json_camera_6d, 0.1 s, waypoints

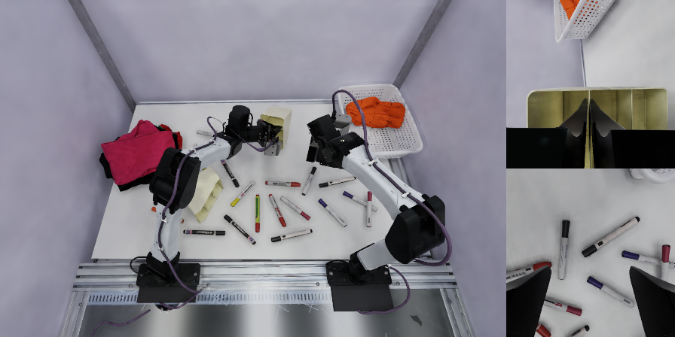R 254 -30 925, 31 -11 95, 94 22 -28, 84. L 95 -145 1014, 93 -9 35, -9 87 48, 2. Camera 970, -2 -51 -86
{"right": {"position": [0.254, -0.030, 0.925], "rotation": [0.172, -0.970, -0.171, 0.936, 0.215, -0.277], "gripper": 0.084}, "left": {"position": [0.095, -0.145, 1.014], "rotation": [0.349, 0.479, -0.806, -0.092, 0.873, 0.479], "gripper": 0.002}}

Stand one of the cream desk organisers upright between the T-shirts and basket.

{"right": {"position": [0.254, -0.030, 0.925], "rotation": [0.173, -0.970, -0.172, 0.936, 0.216, -0.277], "gripper": 0.084}, "left": {"position": [0.050, -0.139, 1.013], "rotation": [0.458, 0.137, -0.878, -0.103, 0.990, 0.100], "gripper": 0.000}}
